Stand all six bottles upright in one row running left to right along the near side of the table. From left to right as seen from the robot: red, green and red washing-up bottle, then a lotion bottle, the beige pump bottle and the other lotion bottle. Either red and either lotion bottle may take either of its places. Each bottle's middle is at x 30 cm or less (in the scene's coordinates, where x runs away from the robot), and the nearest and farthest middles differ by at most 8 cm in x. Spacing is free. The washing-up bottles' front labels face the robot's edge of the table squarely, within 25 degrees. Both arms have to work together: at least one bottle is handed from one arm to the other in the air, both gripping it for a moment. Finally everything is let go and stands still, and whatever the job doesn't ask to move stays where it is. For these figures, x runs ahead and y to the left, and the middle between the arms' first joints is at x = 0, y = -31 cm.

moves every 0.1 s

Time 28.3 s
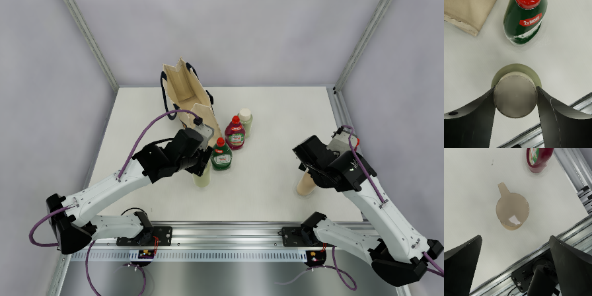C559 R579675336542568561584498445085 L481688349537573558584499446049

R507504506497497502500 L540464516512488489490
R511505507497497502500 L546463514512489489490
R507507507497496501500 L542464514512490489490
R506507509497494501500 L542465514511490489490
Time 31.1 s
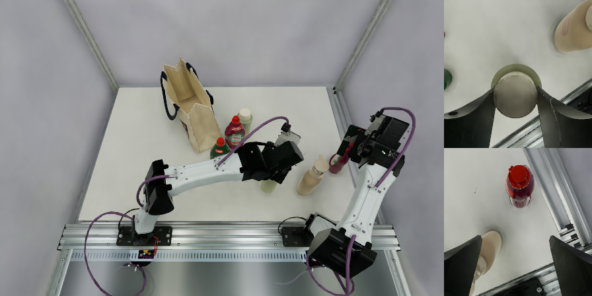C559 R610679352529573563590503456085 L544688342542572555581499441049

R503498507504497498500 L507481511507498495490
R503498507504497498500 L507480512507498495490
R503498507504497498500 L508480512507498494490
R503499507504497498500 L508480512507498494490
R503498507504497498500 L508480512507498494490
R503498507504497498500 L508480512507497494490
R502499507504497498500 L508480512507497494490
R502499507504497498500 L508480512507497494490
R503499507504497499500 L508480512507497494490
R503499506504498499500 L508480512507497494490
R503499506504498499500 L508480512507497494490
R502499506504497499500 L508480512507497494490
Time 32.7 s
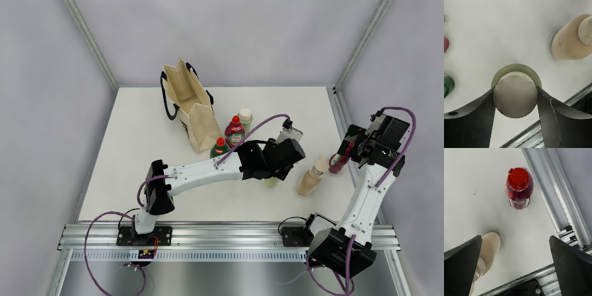C559 R611678352529572564590502456085 L546684345544568559581498441049

R501500506504498499500 L500496503
R501501505503498499500 L500497503
R501501504502498499500 L500497503
R500501503502498499500 L501497502
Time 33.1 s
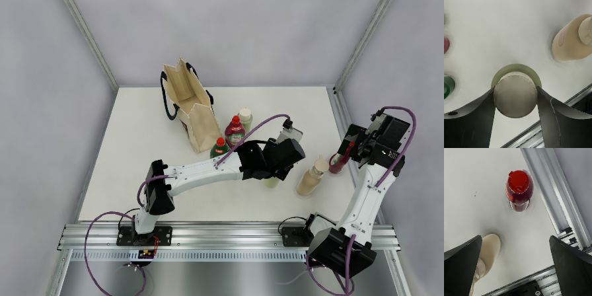C559 R611678353529571564590502457085 L546684345544568559581499441049

R500501503502498499500 L501497502
R500501503502498500500 L501497502
R500501503502498500500 L500497502
R500501503502498499500 L500497503
R500501503502498499500 L500497502
R500501503502498499500 L500497502
R500501503502498500500 L501497502
R500501503 L500497502
R500501503 L501497502
R500501503 L501497502
R500501503 L501497502
R500501502 L510503500500502500490
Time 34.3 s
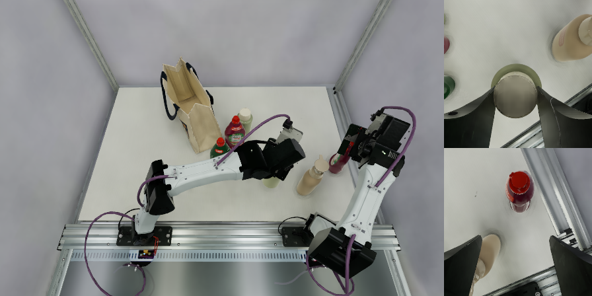C559 R611678353529571565590502457085 L546684345544568559581499441049

R500501502 L519510497498505502490
R500501502 L526523497498506503490
R500501502 L526535495496507504490
R500501502 L517533492496507504490
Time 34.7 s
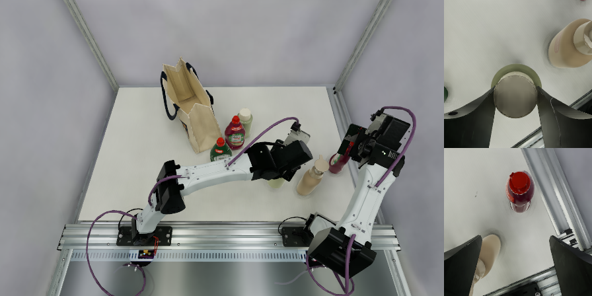C559 R611678353528571565590503457085 L553691346543569558579501439049

R500501502 L511528491496506502490
L507520491497505499490
L505516492498504497490
L502517492498504498490
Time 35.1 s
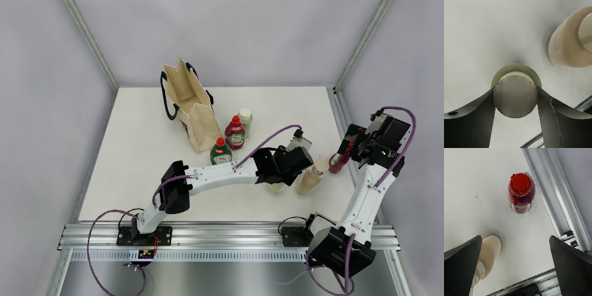C559 R611678354528570566591503458085 L555699345543571556578502437049

L497517491497503500490
L495518490495503502490
L489526487494503507490
L486534486493504510490
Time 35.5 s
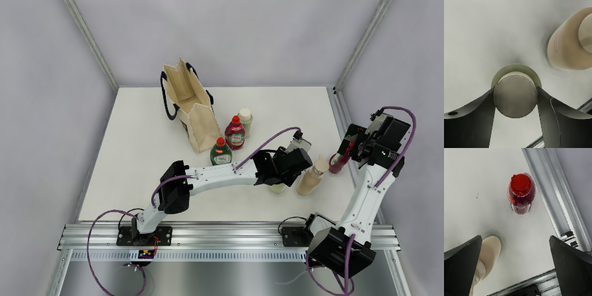C559 R611678354528570566591503459085 L556699346545569556577501437049

L486535486493504510536
L486535486493503509536
L485535486492503510534
L485531486492503509505
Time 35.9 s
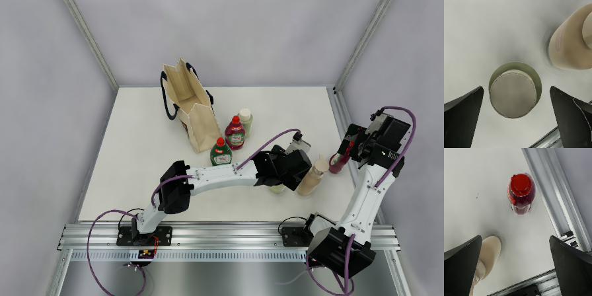C559 R611678354528570566591503459085 L556701346545570556577502436084

L482522485494502509500
L478516484495501509500
L473506481496500510500
L468495479497499509500
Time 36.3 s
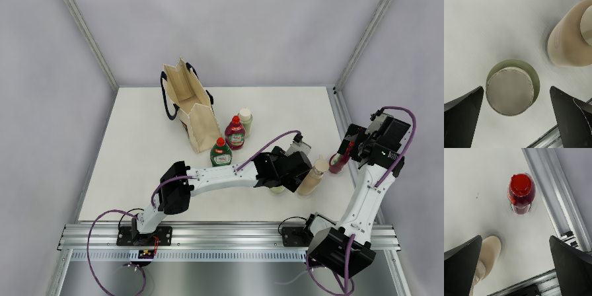C559 R611678354528570566591503459085 L555701344545570556577503436084

L466488479498498508500
L466485480498498507500
L470496485497498507500
L473509488496498509500
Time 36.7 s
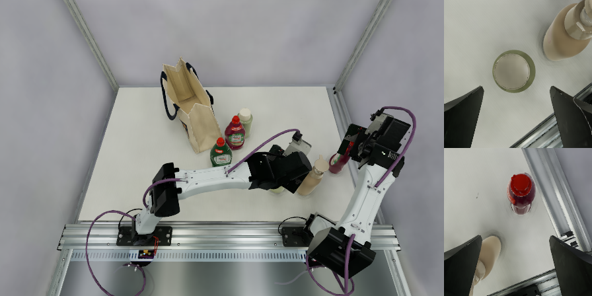C559 R611678354528570566591503459085 L553691341547567558577502436084

L480511492496499507500
L485507493496500505500
L486507493496500505500
L486508493496500505500
L486508493496500505500
L486508493496500505500
L486508493496500505500
L486508493496500505500
L486508493496500505500
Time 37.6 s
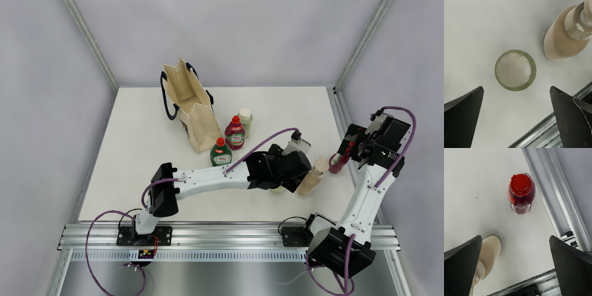C559 R611678354528570566591503459085 L552690341547566558577502437084

L487510494496500505500
L490512494497501505500
L493514495497501505500
L494515495497501505500
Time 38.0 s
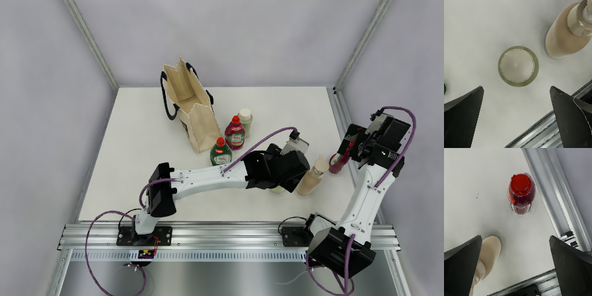C559 R611678354528570566591503459085 L550689340546567558578502437084

L495513495497501504500
L495513496497501504500
L495513496497501504500
L495513496497501504500
L496513496497501504500
L496513495497501504500
L496513496497501504500
L496512496497501503500
L496512496497501503500
L496512496497501503500
L496512496497501503500
L496512496497501503500
L496512496497501503500
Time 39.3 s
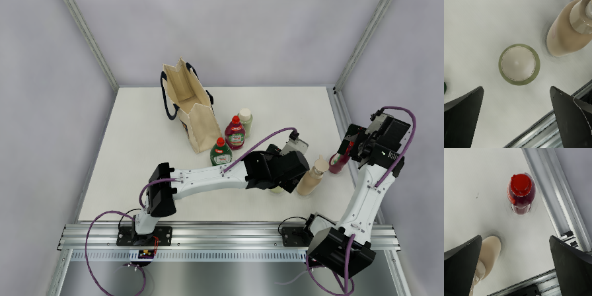C559 R611678354528570566591503459085 L549690340545568558578502437084

L497510496498501503500
L498506497
L499503498
L499503499
L499503499
L499503499
L499503499
L499503499
L499503499
L500502499
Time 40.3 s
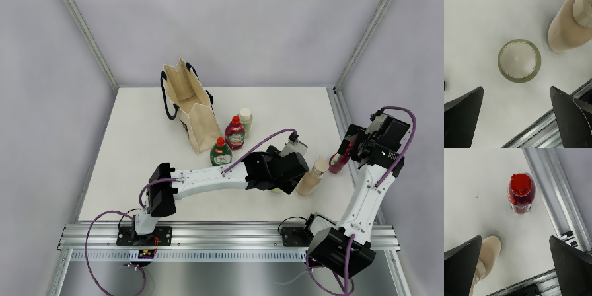C559 R611678354528570566591503459085 L549692339544570557577503436084

hold
hold
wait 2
R504507507500502499500
R509514513499504499500
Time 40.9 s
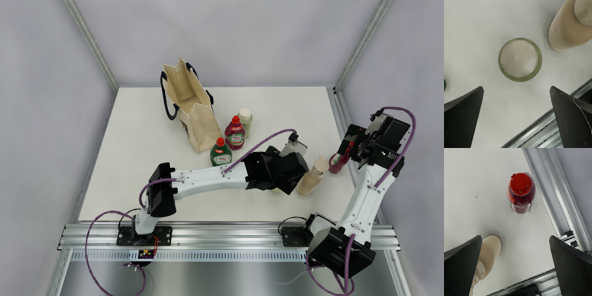C559 R611679354528570565591503458085 L548692339544570556577503436084

R513524522499504498500
R517528531500504498500
R514520528502502497500
R515518530504502497500
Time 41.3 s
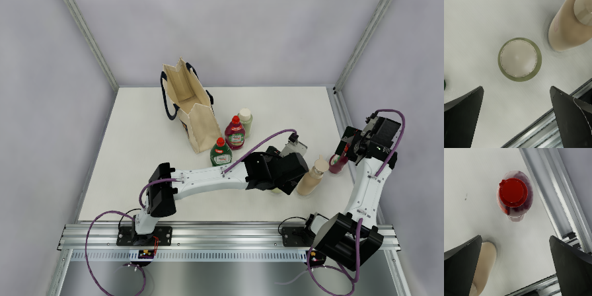C559 R615689358530574560589501455085 L548692339544570556577503436084

R516518532506502496500
R513514529505502496500
R511519528504501497500
R510517528504501497500
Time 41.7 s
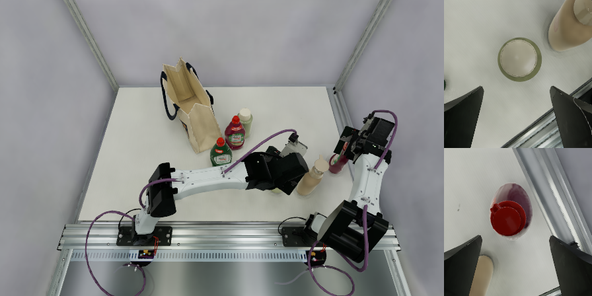C559 R618697363532574559588500453085 L549692339544570556577503436084

R510516527505500497500
R508516524504500498500
R506510520504500498500
R505504519505500498500
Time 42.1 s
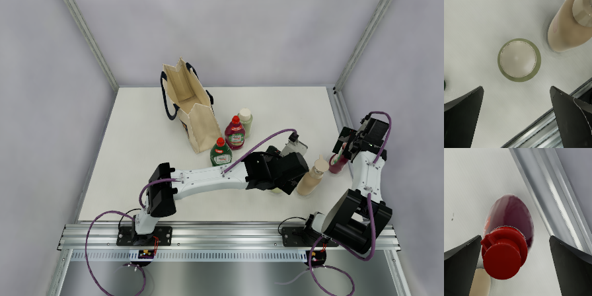C559 R620703367532574559588499453085 L549692339544570557577503436084

R503501516504500498460 L500502500
R501500513504500499460 L500502500
R500500511503500499460 L500502500
R500500509503500499460 L500502500
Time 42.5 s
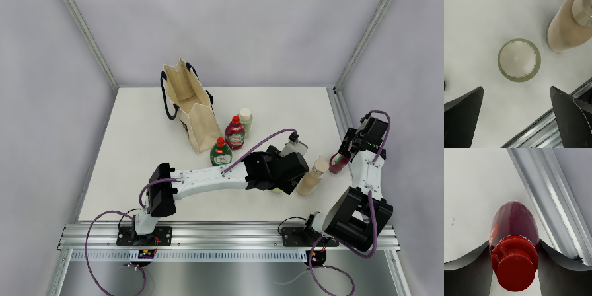C559 R621703368533573560588499453046 L549692339544570557577503436084

R500501509503500499460 L500503500
R500501509502500499460 L500502500
R500501509502500499460 L500502500
R500502509502500500460 L500502500
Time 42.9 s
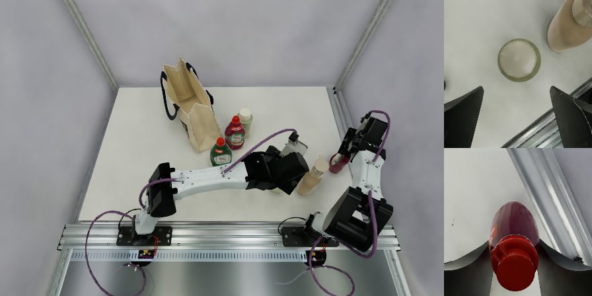C559 R621703368533573560588499453046 L549692339544570556577503436084

R501502509 L500502500
R501502509 L500502500
R503488513506500498490 L500502500
R505474517509500496490 L500502500
R505459518511499495490
R505444520513499494490
R505432521514499493490
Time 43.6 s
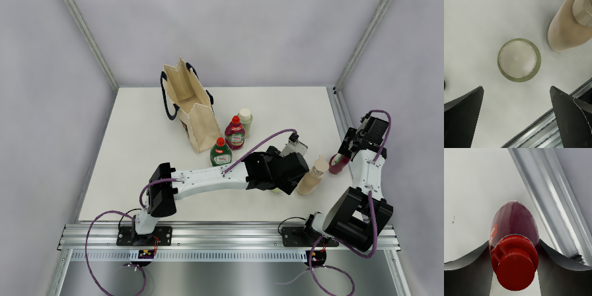C559 R620701368532574559588499453046 L549692339544570556577503436084

R493428524516491493490
R479429525516484493490
R478441521514484494490
R467454519512480495490 L497500500501502499500
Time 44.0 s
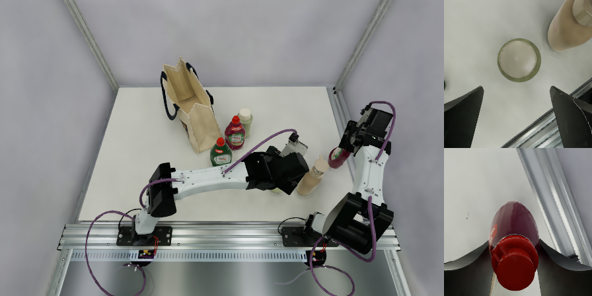C559 R616693370527573563592500460046 L549692339544570556577503436084

R462464518511478496490 L493499500501504497500
R465467518511480495490 L492499500502504497500
R459466520513478496490 L486492500504507494500
R457466521514477496490 L485481500506509489500
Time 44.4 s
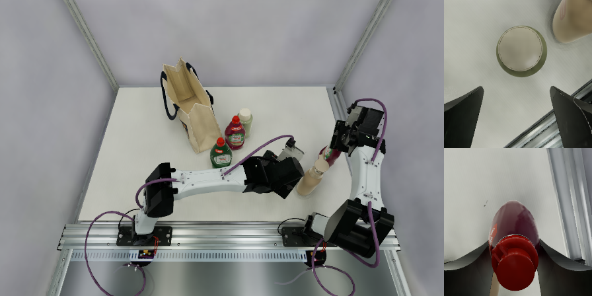C559 R605692370516574565597500477046 L545698337544572554575504434084

R462467521514479496490 L485477501507509488500
R458467521514477497490 L484475502508511486500
R456466521514477498490 L485478504509512484500
R460465521514479498490 L483485505509511487500
